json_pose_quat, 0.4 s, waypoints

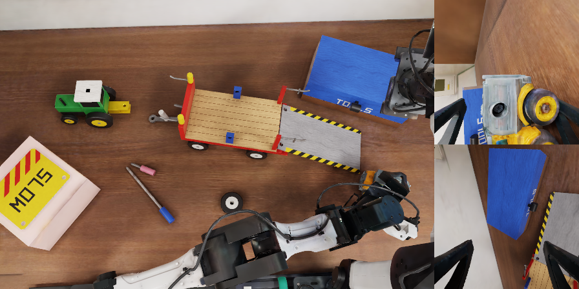R 387 -347 270, 55 -14 -82, -81 17 -57, 80. L 217 -397 53, 52 -74 -43, -40 23 -89, 97. Camera 23 28 898, 36 -2 -93, -4 -100 0
{"right": {"position": [0.387, -0.347, 0.270], "rotation": [0.179, -0.599, 0.743, -0.238], "gripper": 0.080}, "left": {"position": [0.217, -0.397, 0.053], "rotation": [0.109, -0.332, 0.777, -0.523], "gripper": 0.097}}

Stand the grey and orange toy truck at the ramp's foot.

{"right": {"gripper": 0.079}, "left": {"position": [0.205, -0.392, 0.058], "rotation": [0.050, -0.369, 0.799, -0.473], "gripper": 0.098}}
